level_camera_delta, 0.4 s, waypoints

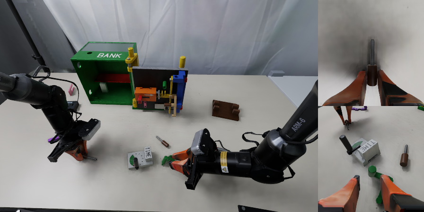R 52 429 199, -82 50 27, 45 27 85, 31. L -268 466 238, 14 95 -27, -17 -24 -95, 13. Camera 481, 0 70 72, 100 0 0

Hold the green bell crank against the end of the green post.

R480515506501505498499 L500500500500500500487
